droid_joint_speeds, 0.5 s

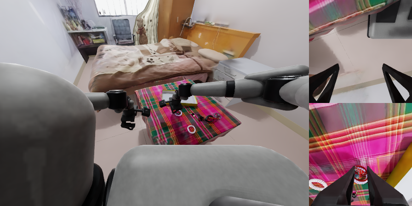R joints -65 36 -82 -103 4 50 -53, 452 -88 35, 1 0 -100, 99 12 1, 26. L joints -52 74 -75 -142 -6 58 -58, 334 181 81, -4 -1 -100, -100 -1 4, 89. Torso joints 333. Base. Camera 68 57 535, 68 -1 -73, 0 -100 1

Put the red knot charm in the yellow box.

[-0.11, 0.05, 0.00, -0.09, 0.04, 0.03, -0.06, 1.00, 0.00, 0.00, 0.00, 0.00, 0.00, 0.00, 0.00, 0.01, 0.000, 0.000, 0.000, 0.000]
